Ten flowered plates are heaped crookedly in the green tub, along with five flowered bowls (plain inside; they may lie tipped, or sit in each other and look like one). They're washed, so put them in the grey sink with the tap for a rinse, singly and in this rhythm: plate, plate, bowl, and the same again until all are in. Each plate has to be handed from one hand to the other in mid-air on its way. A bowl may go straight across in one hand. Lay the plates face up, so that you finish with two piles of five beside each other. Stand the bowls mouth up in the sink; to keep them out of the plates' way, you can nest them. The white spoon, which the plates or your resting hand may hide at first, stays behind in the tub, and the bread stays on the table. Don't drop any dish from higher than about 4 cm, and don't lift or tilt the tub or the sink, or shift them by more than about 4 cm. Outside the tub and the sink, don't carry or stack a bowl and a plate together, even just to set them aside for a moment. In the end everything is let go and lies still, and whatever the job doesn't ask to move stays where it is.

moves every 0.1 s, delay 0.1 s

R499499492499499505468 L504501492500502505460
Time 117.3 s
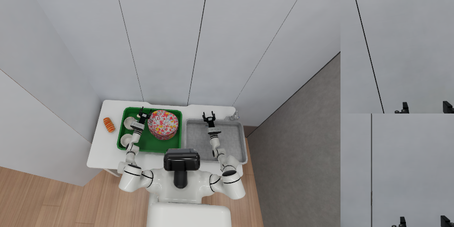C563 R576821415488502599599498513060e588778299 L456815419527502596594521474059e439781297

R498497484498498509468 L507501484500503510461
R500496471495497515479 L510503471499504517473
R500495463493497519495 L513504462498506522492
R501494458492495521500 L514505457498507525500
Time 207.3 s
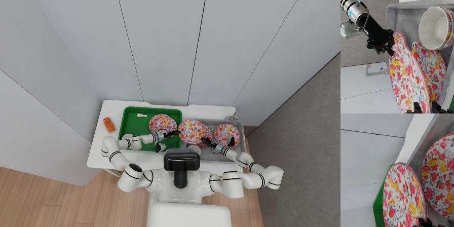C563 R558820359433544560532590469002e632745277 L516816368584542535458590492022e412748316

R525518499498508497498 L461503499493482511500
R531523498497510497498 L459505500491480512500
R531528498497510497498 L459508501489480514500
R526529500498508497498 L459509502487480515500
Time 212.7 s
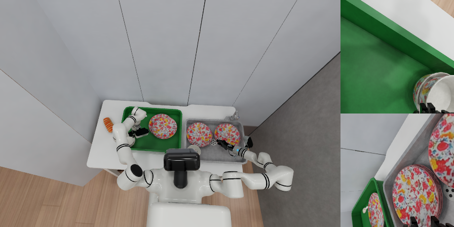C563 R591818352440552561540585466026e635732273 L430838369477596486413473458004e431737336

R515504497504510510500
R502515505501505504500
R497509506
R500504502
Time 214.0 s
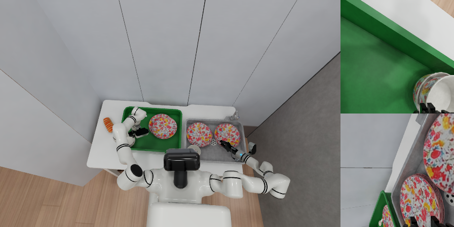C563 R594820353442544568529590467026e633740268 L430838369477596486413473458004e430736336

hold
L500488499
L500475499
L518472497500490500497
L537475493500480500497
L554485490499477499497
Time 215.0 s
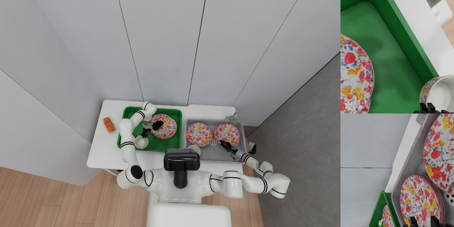C563 R594820353442544568529590467026e633740268 L461825362488596475451472417004e443732341

L559495488499473500497
L560495486499474499497
L559495486499474500497
L559495487499474499497
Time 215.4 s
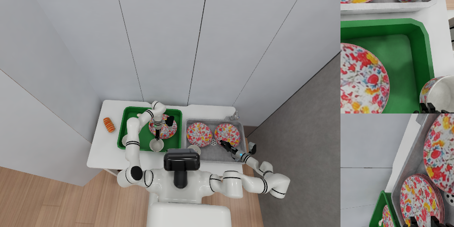C563 R594820353442544568529590467026e633740268 L485822358499596471491471405004e453731343

L560495487500474499497e520493501
L559495487500474499497e520491500
L559494487500474500497
L559494487500474500497
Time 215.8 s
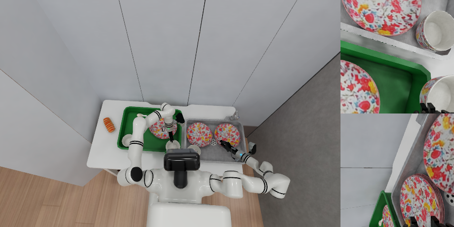C563 R594820353442544568529590467026e633740268 L509820354511596473532471410004e461729343

L560495486500474499497
L557495487500476499497
L553495487500478499497
L537503490500486499497
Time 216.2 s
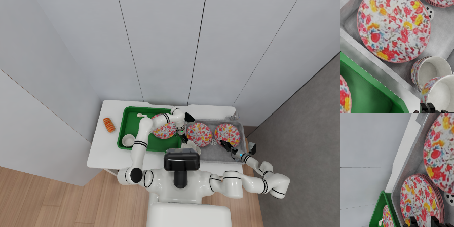C563 R594820353442544568529590467026e633740268 L530818350520596478562471427004e469728342

L521512493500494499497e514501496
L507511498500497500497e508500498
L503503500
L501501500
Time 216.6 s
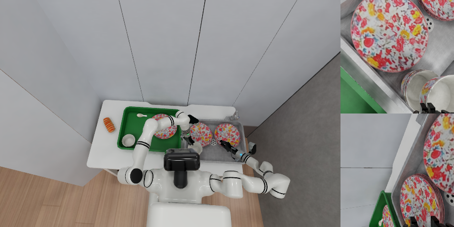C563 R594820353442544568529590467026e633740268 L537820348523595480568470433004e474728341

hold
hold
L500513500
L500525500501500500497
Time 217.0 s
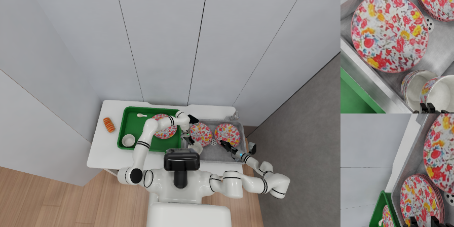C563 R594820353442544568529590467026e633740268 L538822348523595481568470433004e474729340

L499531499
L500529499
L499523499
L499519498
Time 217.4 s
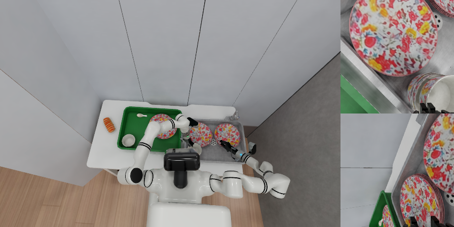C563 R594820353442544568529590467026e633740268 L538833348523596482568471433004e476735339

L500510499500500500515
L499503500500500500515
L499499501500500500511
L499498501
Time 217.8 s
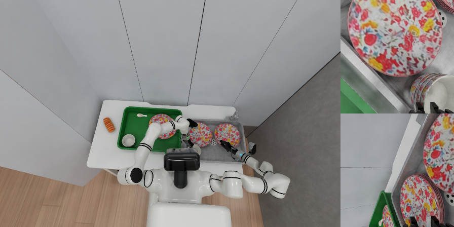C563 R594820353442544568529590467026e633740268 L538835348523596482568471433017e476736338

L495488503501500500500
L492477505502501500500
L481484510510510497500
L472495512517519494500
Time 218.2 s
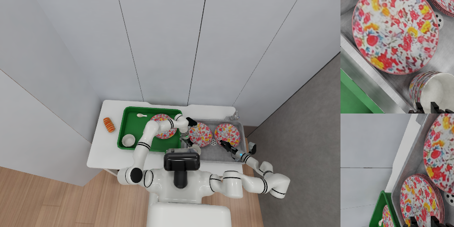C563 R594820353442544568529590467026e633740268 L535829350524596486564474427017e469732341

L466503510518523492500e447483509
L467505510518524490500e445489504
L468505509517522488500
L469505508516521488500
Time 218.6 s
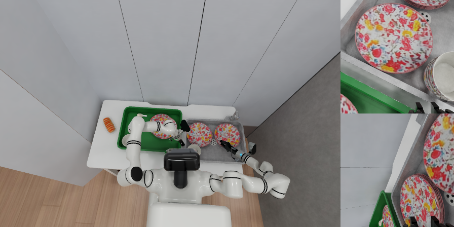C563 R594820353442544568529590467026e633740268 L523830354535594502531491405017e448728342

L470506507515519488500
L472506506514517488500e443521479
L473506506513513490500e448524475
L475506505511510491500
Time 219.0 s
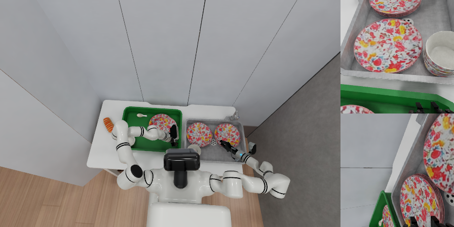C563 R594820353442544568529590467026e633740268 L512832356551585511503511401017e428733335

L477505505510509491500
L478505506509506492500e468520470
L479505506509503493500e470524467
L480506503508502493500
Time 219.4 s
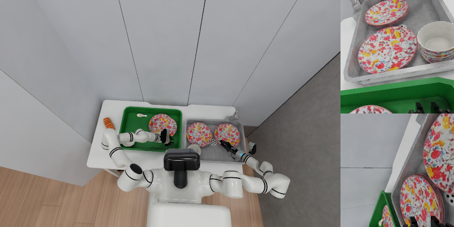C563 R594820353442544568529590467026e633740268 L505833359563576516490529405017e415741323

L480507503509502494500
L479507503509500494500
L477507502512499495500
L475508503515496496500
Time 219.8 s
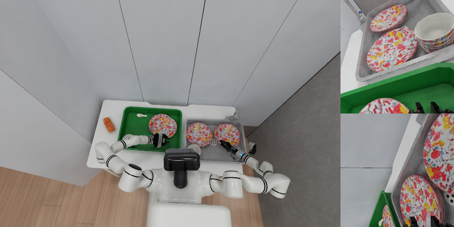C563 R594820353442544568529590467026e633740268 L498834361568568525488545411017e408751309

L473508504518493499500
L471508505519491501500
L472507504520492503500
L472508504519491503500
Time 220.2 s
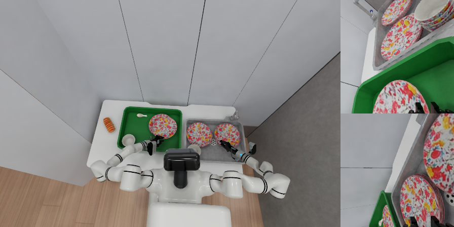C563 R594820353442544568529590467026e633740268 L485836364564557551491572431017e409763283

L475509503516492502500
L479510502512493501500e537524460
L489514503507496500500e529518484
L496519504503499498500
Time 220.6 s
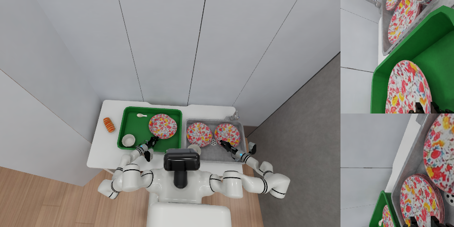C563 R594820353442544568529590467026e633740268 L476841366557548566491584447017e421773267

L501512502
L503503501
L502499500
hold
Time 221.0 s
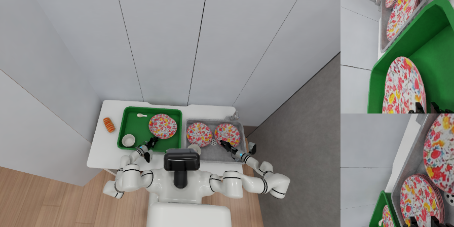C563 R594820353442544568529590467026e634739268 L476844367558546567492585448017e426777268

hold
R490496498500499500500 L504503504
R480491497500497500500 L507507507
R464484496500494501500 L510507510
R456481495500493500500 L510507511
